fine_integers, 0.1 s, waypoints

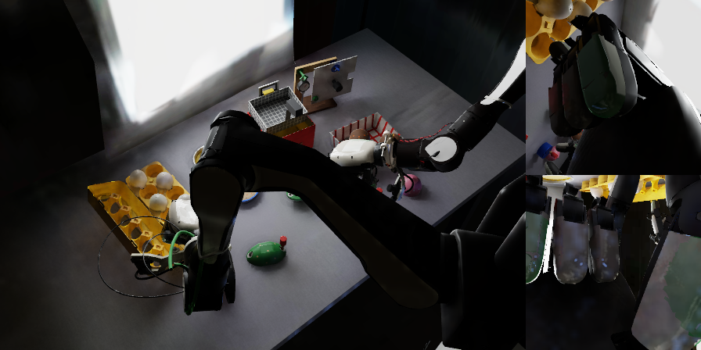R 284 27 80, -24 78 -58, -96 -29 2, 29, tips 37 98 78, 40 44 83, 23 72 13, 39 70 1, 56 70 -11. L 346 343 90, 8 -18 -98, 90 -42 15, 75, tips 20 -124 78, 19 -22 83, 15 -74 14, 32 -74 2, 48 -75 -9. Camera -154 505 959, 52 -34 -78, -55 -84 0
28372,2699,8008,-19202,14383,10036,2860,3660,9800,7782,4018,4355,8264,2265,7163,1265,3908,7005,150,5606,6980,-1143,34611,34287,9018,24941,15702,-418,7547,1994,-12363,7824,1912,-2242,8298,1549,-7398,1395,3164,-7443,185,4796,-7495,-889

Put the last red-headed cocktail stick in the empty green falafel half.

27905,-6547,7899,-17363,15354,9538,3572,3673,9699,7760,4018,4448,8235,2265,7163,1265,3907,7005,149,5606,6980,-1143,35590,34992,9171,25461,15282,311,7015,2008,-12306,7826,1924,-2296,8294,1549,-7398,1395,3164,-7442,185,4796,-7495,-889
